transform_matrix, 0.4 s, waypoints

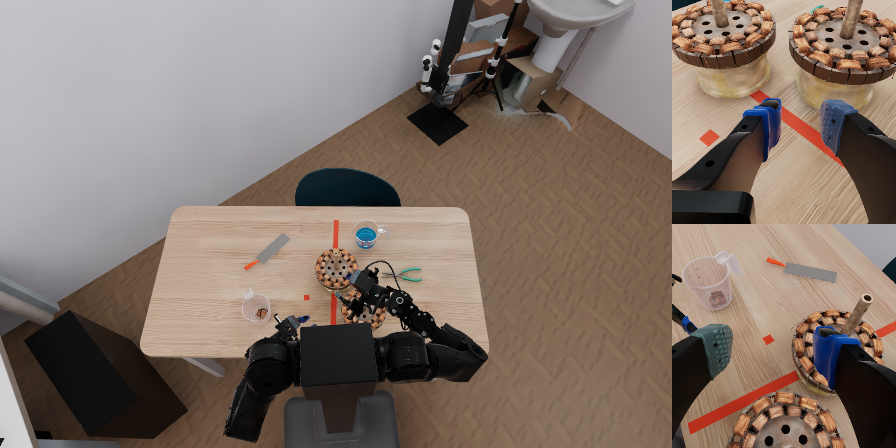R 245 -29 255, 50 74 -45, 84 -55 2, 55. L 180 83 131, 59 -76 -29, -79 -61 -2, 27. Camera -161 -8 1370, 48 -1 -88, -6 -100 -2
right matrix: 0.230 0.838 0.495 0.245 0.384 -0.546 0.745 -0.029 0.894 0.019 -0.447 0.255; gripper: 0.055
left matrix: 0.164 -0.794 0.585 0.180 -0.244 -0.607 -0.756 0.083 0.956 -0.019 -0.293 0.131; gripper: 0.027

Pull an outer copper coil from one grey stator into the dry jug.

right matrix: 0.365 0.721 0.589 0.217 0.388 -0.693 0.608 -0.098 0.846 0.007 -0.533 0.241
left matrix: 0.131 -0.954 0.268 0.224 -0.456 -0.298 -0.838 0.048 0.880 -0.012 -0.475 0.146; gripper: 0.026
